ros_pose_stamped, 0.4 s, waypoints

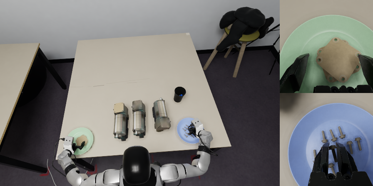R 280 -355 53, 57 28 -78, 43 -90 -1, 10. L 263 403 41, 75 -21 -62, -26 -97 2, 81. Camera -86 -8 1174, 52 -2 -85, -7 -100 -2
right_pose: {position: {x: 0.2802, y: -0.3552, z: 0.0535}, orientation: {x: -0.920, y: -0.205, z: -0.326, w: 0.078}}
right_gripper: {position: 0.0104}
left_pose: {position: {x: 0.2634, y: 0.4027, z: 0.0407}, orientation: {x: 0.893, y: -0.114, z: 0.431, w: 0.064}}
left_gripper: {position: 0.0806}

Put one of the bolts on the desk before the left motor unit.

right_pose: {position: {x: 0.2377, y: -0.2139, z: 0.0999}, orientation: {x: -0.885, y: -0.264, z: -0.365, w: 0.120}}
right_gripper: {position: 0.0000}
left_pose: {position: {x: 0.2632, y: 0.4027, z: 0.0407}, orientation: {x: 0.893, y: -0.114, z: 0.431, w: 0.064}}
left_gripper: {position: 0.0818}
